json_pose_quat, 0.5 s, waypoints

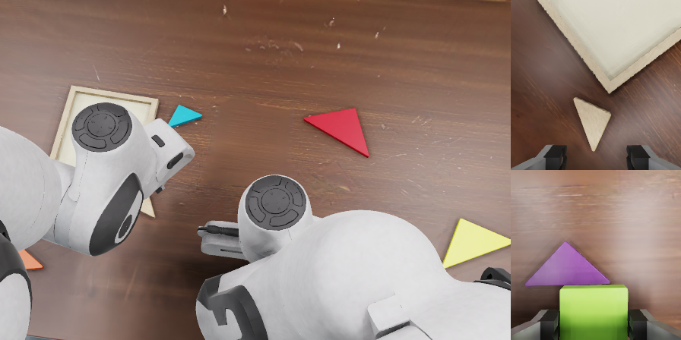R 356 -31 53, -1 0 -100, -1 -100 0, 47. L 424 179 57, 0 0 -100, 76 -65 0, 44. Camera 149 -34 1020, 34 4 -94, 12 -99 0
{"right": {"position": [0.356, -0.031, 0.053], "rotation": [0.000, -1.000, 0.007, 0.004], "gripper": 0.047}, "left": {"position": [0.424, 0.179, 0.057], "rotation": [0.001, 0.907, 0.420, 0.001], "gripper": 0.044}}

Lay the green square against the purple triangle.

{"right": {"position": [0.340, -0.023, 0.040], "rotation": [-0.002, -1.000, 0.004, -0.001], "gripper": 0.043}, "left": {"position": [0.423, 0.181, 0.056], "rotation": [-0.003, 0.915, 0.404, 0.002]}}
